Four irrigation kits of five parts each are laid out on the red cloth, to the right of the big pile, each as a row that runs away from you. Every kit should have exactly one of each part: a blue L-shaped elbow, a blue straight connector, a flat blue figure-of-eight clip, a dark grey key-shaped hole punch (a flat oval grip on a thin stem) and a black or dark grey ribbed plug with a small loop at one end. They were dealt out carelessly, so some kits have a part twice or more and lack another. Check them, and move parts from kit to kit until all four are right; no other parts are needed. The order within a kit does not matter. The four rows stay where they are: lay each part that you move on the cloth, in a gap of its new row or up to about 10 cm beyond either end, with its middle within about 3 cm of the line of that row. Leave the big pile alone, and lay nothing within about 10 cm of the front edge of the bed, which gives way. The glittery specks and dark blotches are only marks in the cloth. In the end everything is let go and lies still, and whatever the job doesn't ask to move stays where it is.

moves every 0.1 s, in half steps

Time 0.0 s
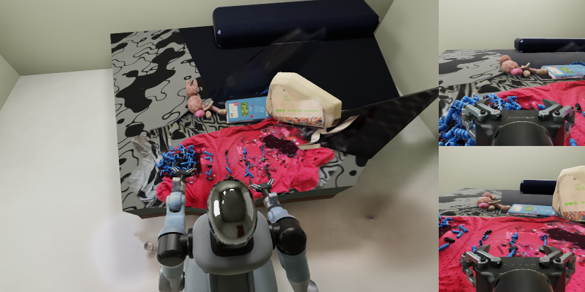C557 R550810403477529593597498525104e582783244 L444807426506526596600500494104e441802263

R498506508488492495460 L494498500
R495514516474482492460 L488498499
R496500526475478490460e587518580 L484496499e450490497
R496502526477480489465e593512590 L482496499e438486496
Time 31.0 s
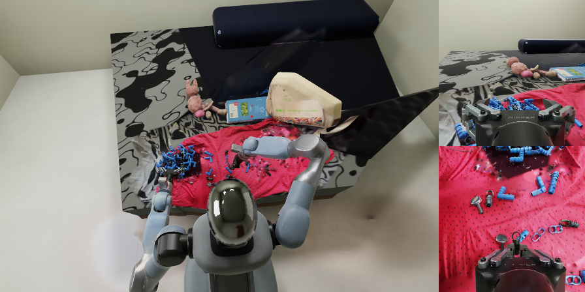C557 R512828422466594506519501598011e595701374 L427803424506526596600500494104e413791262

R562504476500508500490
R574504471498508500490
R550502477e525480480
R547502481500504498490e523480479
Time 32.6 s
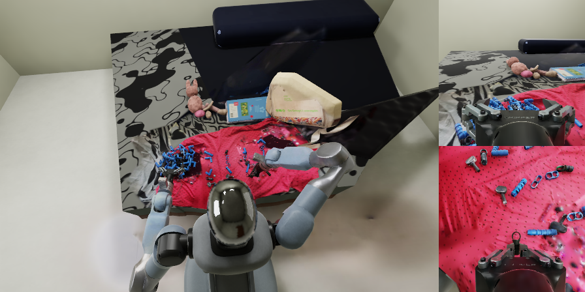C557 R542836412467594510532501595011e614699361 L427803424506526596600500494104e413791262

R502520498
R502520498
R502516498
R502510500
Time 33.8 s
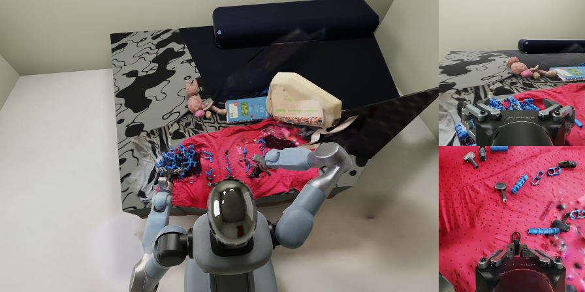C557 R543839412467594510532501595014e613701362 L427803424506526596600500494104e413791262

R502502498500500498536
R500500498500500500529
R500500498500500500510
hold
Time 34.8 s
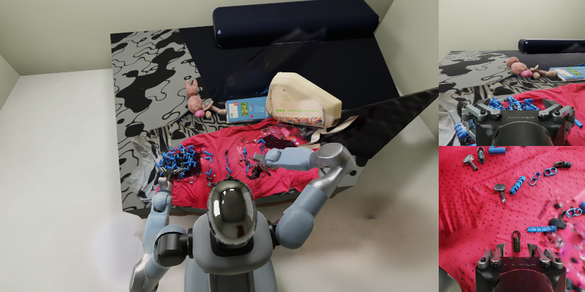C557 R543834412469594511537501593045e614699361 L427803424506526596600500494104e413791262

R477454521502532502500
R464470528500534500500
R454482537502534502500e468494526
R451492539502534502500e456496535
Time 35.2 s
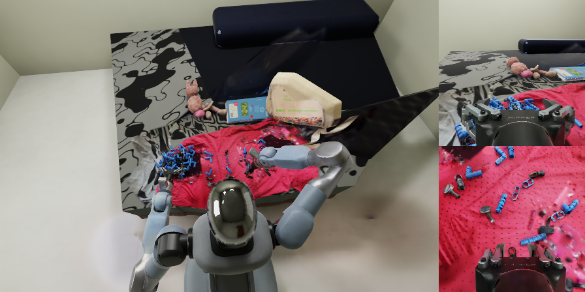C557 R536829418472594520560501580045e612698362 L427803424506526596600500494104e413791262

R459498540500534498500
R457498541500534500500
R455498541500534502500
R457498541502536500500e448504535
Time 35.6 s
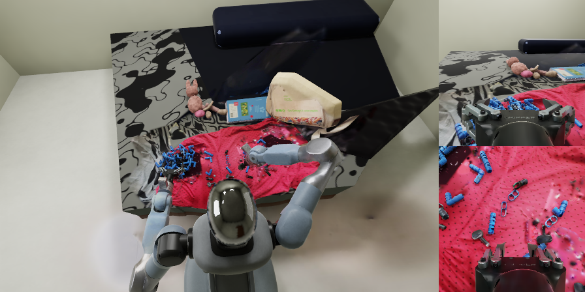C557 R530829424478594525577501563045e605700368 L427803424506526596600500494104e413791262

R455498543502536500500e442502534
R457498543500534500500
R459500546502534500500
R457500545502536500500
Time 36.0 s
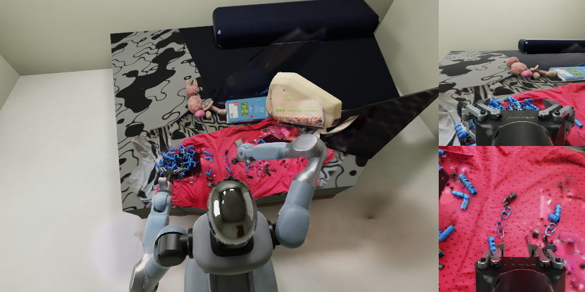C557 R521829432486594531591500541045e593701375 L427803424506526596600500494104e413791262

R455502541500536502500
R459502542502532502500
R468502536502528500500
R472502528500522500500e481550511
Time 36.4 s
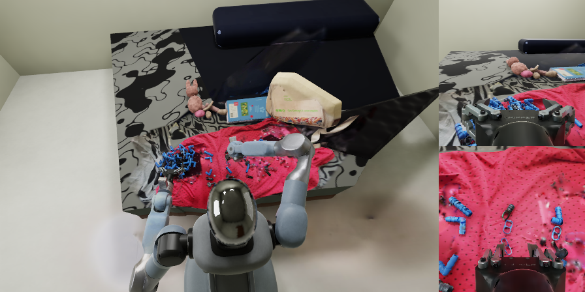C557 R514830440494594533599500516045e583707380 L427803424506526596600500494104e413791262

R481500519502512500500e504550504
R485504513500512502500
R485502515500512502500
R483500517500512502500
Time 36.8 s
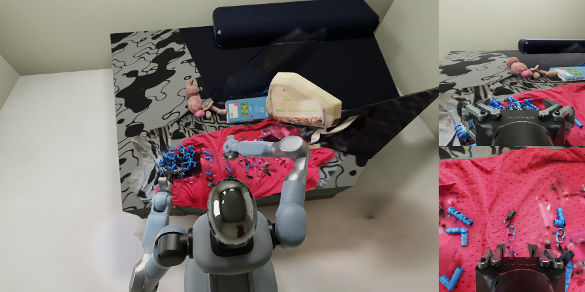C557 R511830442497594534600500509045e581713381 L427803424506526596600500494104e413791262

R487502513500510502500e500542502
R487500513502510502500e504550500
R487504509500512502500
R485502511500510500500
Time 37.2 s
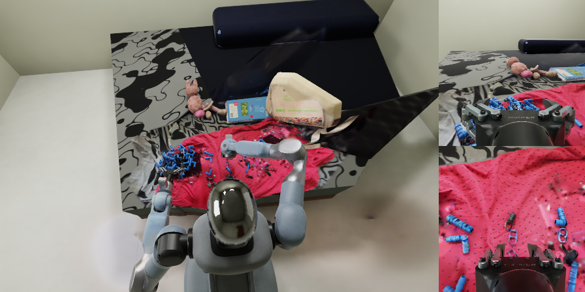C557 R509831444500594534600500501045e580720381 L427803424506526596600500494104e413791262

R487500509e496524500
R496498506e506522498
hold
hold
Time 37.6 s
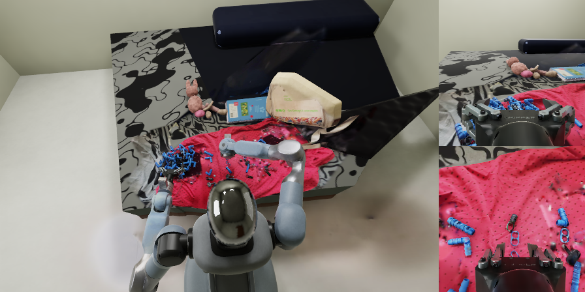C557 R508831445500594534600500499045e580723381 L427803424506526596600500494104e413791262

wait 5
R499514510
R499524518
R499528518e494538498
R499522516e498540496
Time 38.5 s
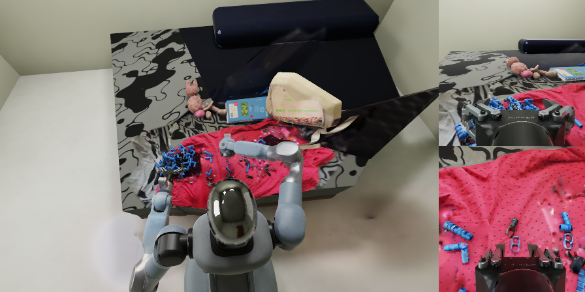C557 R508835448500594535600500499045e578727381 L427803424506526596600500494104e413791262

R498520504
R498516502
R496516500
R498516500
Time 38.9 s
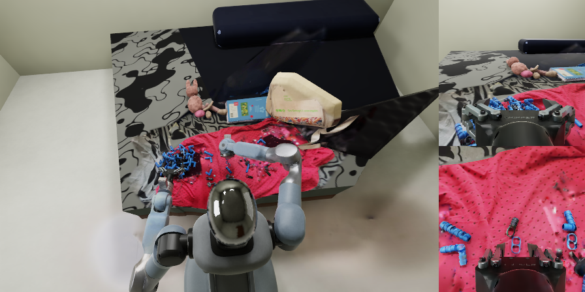C557 R508838449500594534600501499045e578731381 L427803424506526596600500494104e413791262

R500516500e504524494
R498516498e504526494
R498510496
hold
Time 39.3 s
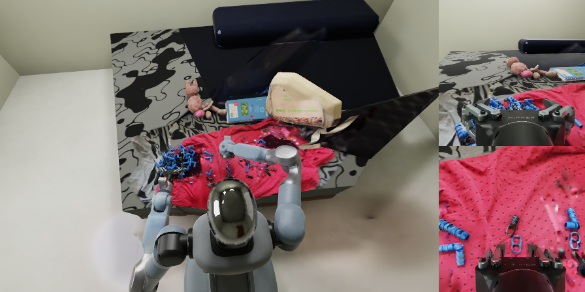C557 R508840449500594534600500499045e578734380 L427803424506526596600500494104e413791262

hold
hold
hold
R500498502500500500460
R500498502500500500460
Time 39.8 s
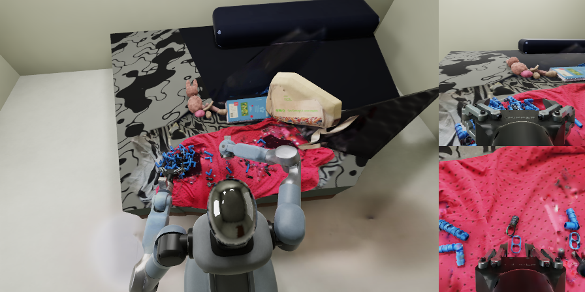C557 R508840449500594534600500499025e578734380 L427803424506526596600500494104e413791262

R500498500500500502467
R498500500500500502485
R498500500500500500485
R496500498500500500485
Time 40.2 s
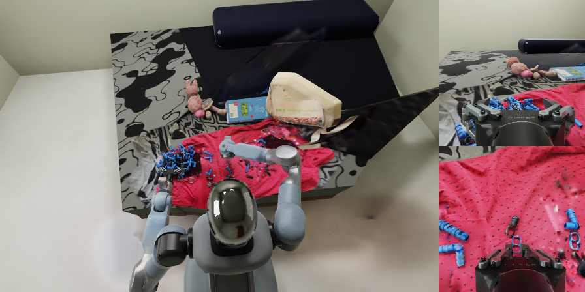C557 R508840449500594534600501499016e578734380 L427803424506526596600500494104e413791262

R500476500
R500454500
R482434497
R467434486
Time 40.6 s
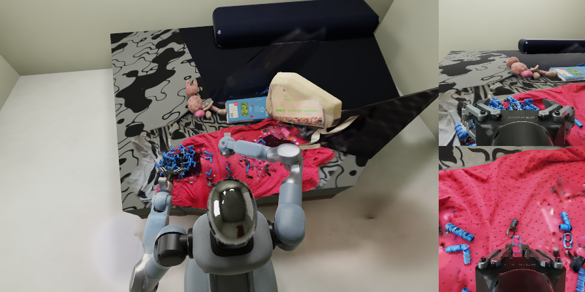C557 R507831448500594534600500498016e579731381 L427803424506526596600500494104e413791262

R473460488e502504500
R486486495e504516496
R500506494
R502504498
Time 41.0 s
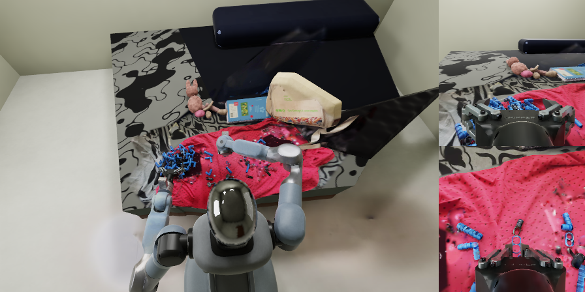C557 R504828447500594534600501499016e579731381 L427803424506526596600500494104e413791262

hold
hold
R475502484500492500490
R448500473500486500490
R450502473500488500490
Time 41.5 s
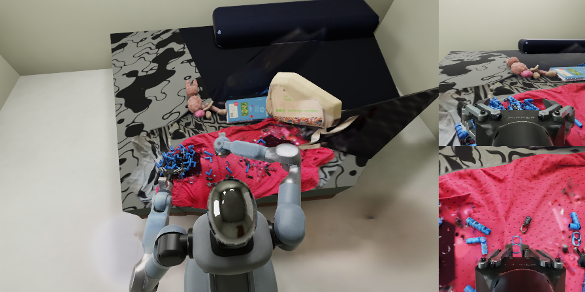C557 R498827444498594534600501504016e577732381 L427803424506526596600500494104e413791262

R451502475500490500490e478518501
R446504471500488500490e474522502
R434502464498486502490
R438502466498486500490
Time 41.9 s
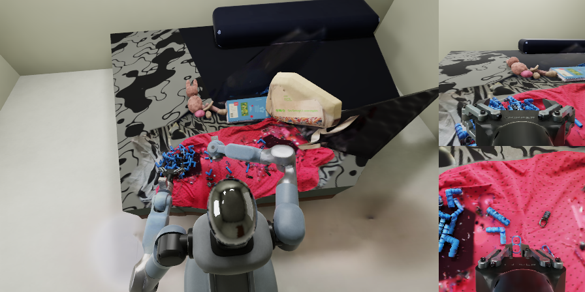C557 R487828439495594534599501513016e571734382 L427803424506526596600500494104e413791262

R438504468500486500490
R442506470500486500490
R469506482500492500490
R484520493500494500490
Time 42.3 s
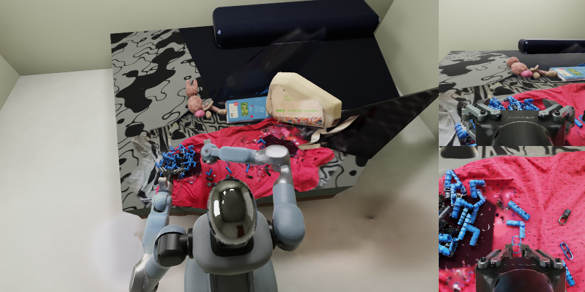C557 R477828434492594534598501521016e566735382 L427803424506526596600500494104e413791262

R488532493500494498490
R487536489498494498490
R486528493500494500490e490524495
R496518498e498518496
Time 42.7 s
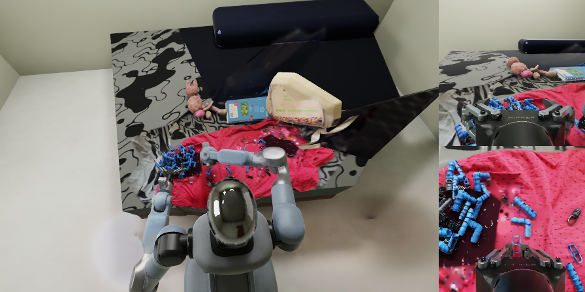C557 R475834433491594533597500525016e564738382 L427803424506526596600500494104e413791262

R496516496
R498514500
R500518500
R500518498
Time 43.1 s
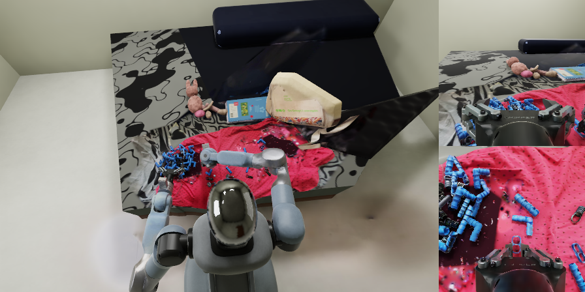C557 R475837433491594533597501525016e563740381 L427803424506526596600500494104e413791262

R500516500
R500516500
R500510500
R500504498
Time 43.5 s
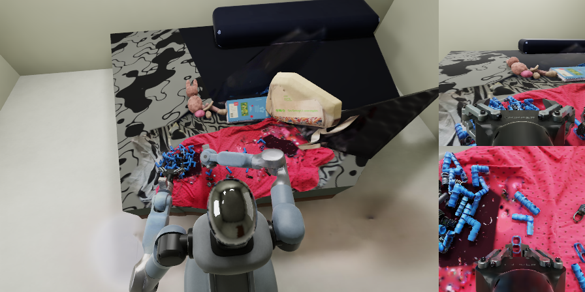C557 R475839433491594533597501525016e563741381 L427803424506526596600500494104e413791262

hold
hold
R500502500500500500522
R500502500500500500522
R500502500500500500518
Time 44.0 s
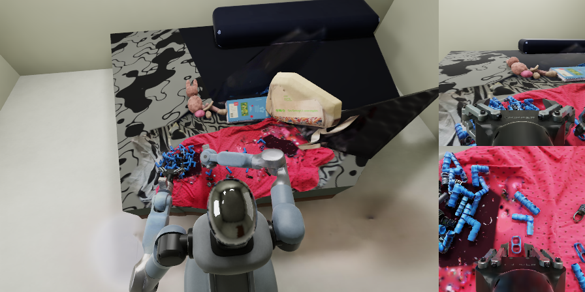C557 R475839433491594533597501525034e563741381 L427803424506526596600500494104e413791262

R500502500500500500505
hold
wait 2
R500484500
R500468500
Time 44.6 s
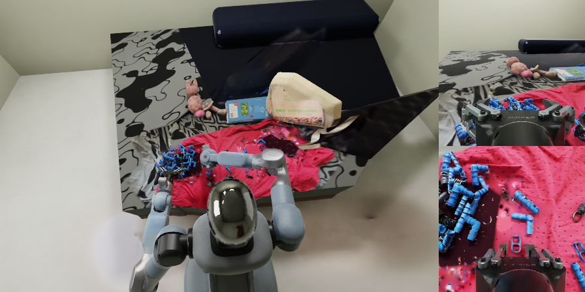C557 R475838432491594533597501524036e563740381 L427803424506526596600500494104e413791262

R502448506500504500500
R507440512500510500500
R511460519500510502500
R513484521502506502500
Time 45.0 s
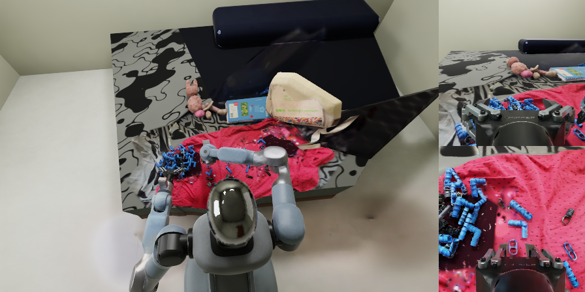C557 R477830435493594533598501519036e564737382 L427803424506526596600500494104e413791262

R517496519500506500500
R513496517
R511496515
R511494515500504500500
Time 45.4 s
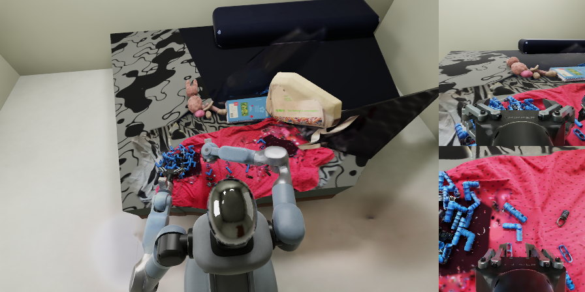C557 R479830437494594533599501517036e565737382 L427803424506526596600500494104e413791262

R511494515
R511494515502504500500
R507494510
R502494506
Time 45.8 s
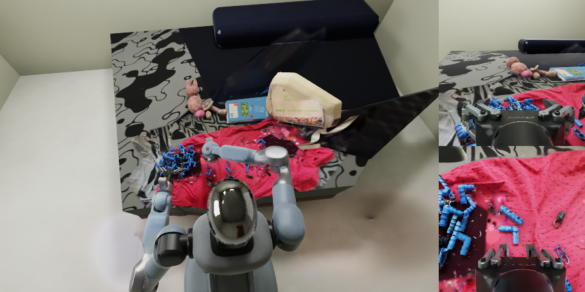C557 R481830439494594534599501515036e565737382 L427803424506526596600500494104e413791262

R502494504
R502494504
R502494504
R500494504
R500496502
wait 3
R497514510
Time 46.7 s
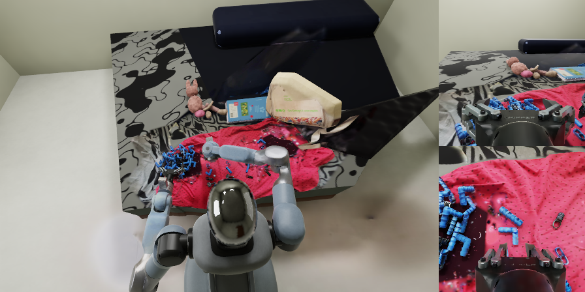C557 R481830440494594534599501515036e565737382 L427803424506526596600500494104e413791262

R497524518
R499532518
R501528512
R500524504
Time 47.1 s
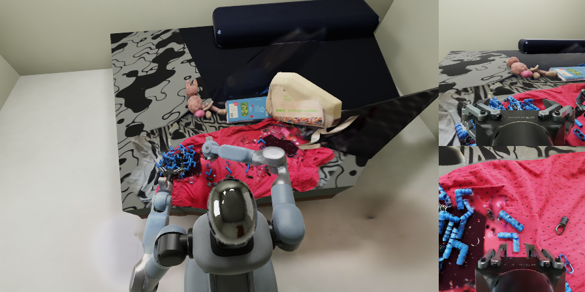C557 R480833443494594534599501515036e563738382 L427803424506526596600500494104e413791262

R500524500
R500524496
R502522496
R500520498
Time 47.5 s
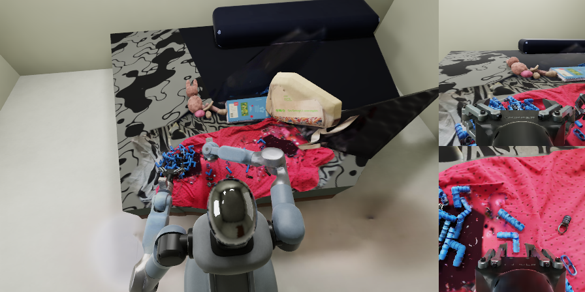C557 R480837443494594534599501515036e562740381 L427803424506526596600500494104e413791262

R500520498
R500514496
R500510496
R500506498
